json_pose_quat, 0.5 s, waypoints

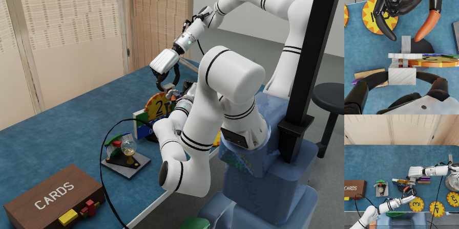R 430 -110 180, -24 7 -97, 20 98 2, 44, tips 1 90 127, -11 129 157, -18 81 95, -35 85 84, -51 84 72. L 366 -90 175, 88 -24 -41, -24 -97 4, 30, tips 2 90 125, 20 118 157, 26 76 99, 42 76 86, 54 81 69. Camera -267 719 762, 53 -65 -55, -77 -63 0
{"right": {"position": [0.430, -0.110, 0.180], "rotation": [0.123, -0.099, -0.987, -0.022], "gripper": 0.044, "thumb": [0.001, 0.090, 0.127], "index": [-0.011, 0.129, 0.157], "middle": [-0.018, 0.081, 0.095], "ring": [-0.035, 0.085, 0.084], "little": [-0.051, 0.084, 0.072]}, "left": {"position": [0.366, -0.090, 0.175], "rotation": [0.082, 0.833, -0.092, 0.539], "gripper": 0.030, "thumb": [0.002, 0.090, 0.125], "index": [0.020, 0.118, 0.157], "middle": [0.026, 0.076, 0.099], "ring": [0.042, 0.076, 0.086], "little": [0.054, 0.081, 0.069]}}

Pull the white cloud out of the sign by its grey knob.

{"right": {"gripper": 0.000, "index": [-0.011, 0.128, 0.157]}, "left": {"position": [0.374, -0.093, 0.171], "rotation": [0.084, 0.834, -0.092, 0.538], "gripper": 0.000, "thumb": [0.000, 0.093, 0.119], "index": [0.020, 0.110, 0.154]}}
